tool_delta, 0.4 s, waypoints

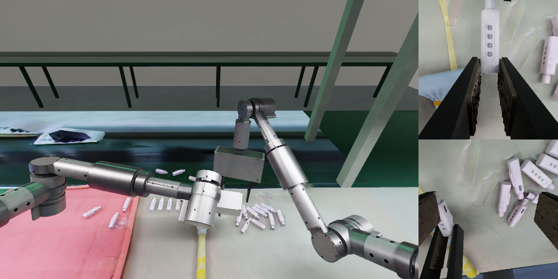R 87 527 458, -4 99 -16, 96 -1 -27, 77. L 25 557 414, 9 91 41, 98 -1 -18, 13. Base. Camera 615, 0 55 83, 100 0 0

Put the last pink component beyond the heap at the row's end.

R500500500500500500501 L513389511511500483497 B500500505
